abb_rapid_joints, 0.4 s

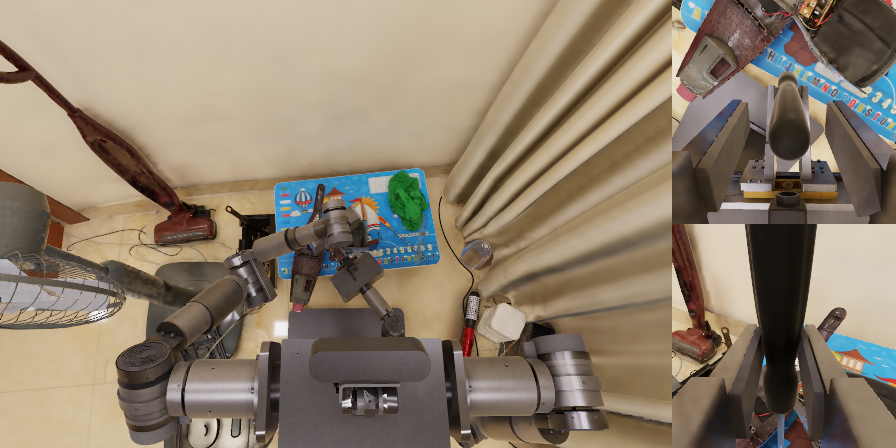R joints 82 -100 -119 -80 88 4 -102, 377 41 224, 80 56 -21, 57 -82 0, 15. L joints -125 -107 156 -95 -29 122 -115, 387 49 293, 1 2 -100, 56 -83 -1, 35. Camera 56 42 1448, 32 0 -95, -1 -100 0
T_ROB_R: MoveAbsJ [81.8,-99.5,-118.7,-79.5,88.4,4.3,-102.2], vmax, fine, tool0;
T_ROB_R: g_MoveTo 15.3;
T_ROB_L: MoveAbsJ [-125.3,-107.2,155.7,-94.5,-29.2,121.9,-114.8], vmax, fine, tool0;
T_ROB_L: g_MoveTo 34.8;

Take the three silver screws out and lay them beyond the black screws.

T_ROB_R: MoveAbsJ [73.2,-107.5,-106.8,-82.2,80.3,10.2,-98.9], vmax, fine, tool0;
T_ROB_R: g_MoveTo 9.7;
T_ROB_L: MoveAbsJ [-128.1,-99.8,157.3,-101.9,-28.2,119.7,-104.7], vmax, fine, tool0;
T_ROB_L: g_MoveTo 34.2;
